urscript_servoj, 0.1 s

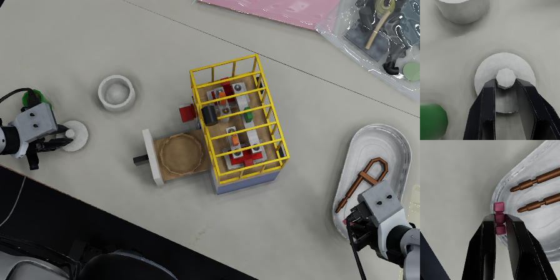R joints -66 -90 72 11 58 29 65, 263 -250 73, 13 46 -88, 78 -59 -20, 9. L joints 0 83 -22 15 -51 -10 -42, 236 289 22, 48 -52 -71, -74 -68 -1, 17. Camera 101 -53 940, 24 9 -97, 37 -93 0
servoj([-1.1497, -1.5639, 1.2609, 0.1883, 1.0043, 0.5117, 1.1375]) # right
rq_move(226) # right
servoj([-0.0077, 1.4566, -0.3846, 0.2675, -0.8953, -0.1831, -0.7341]) # left
rq_move(203) # left

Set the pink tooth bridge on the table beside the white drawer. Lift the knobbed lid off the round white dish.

servoj([-1.1605, -1.5672, 1.2556, 0.1365, 1.0123, 0.5301, 1.1226]) # right
rq_move(255) # right
servoj([-0.0095, 1.4516, -0.3892, 0.2756, -0.8946, -0.1819, -0.7365]) # left
rq_move(255) # left
